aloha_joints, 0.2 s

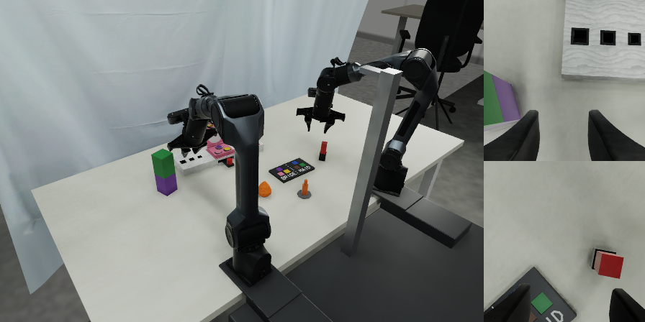R joints -4 83 -52 -18 58 78, 272 -228 139, 25 -19 -95, -72 -70 -5, 50. L joints -16 96 -65 8 35 -16, 406 218 134, 50 -1 -87, -1 -100 1, 31. Camera -481 634 722, 69 -48 -54, -58 -82 0
[-0.274, 1.679, -1.128, 0.133, 0.613, -0.276, 0.31, -0.064, 1.447, -0.909, -0.322, 1.009, 1.360, 0.50]

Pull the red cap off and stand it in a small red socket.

[-0.274, 1.679, -1.128, 0.133, 0.613, -0.276, 0.30, -0.142, 1.442, -0.825, -0.282, 1.000, 1.376, 0.50]
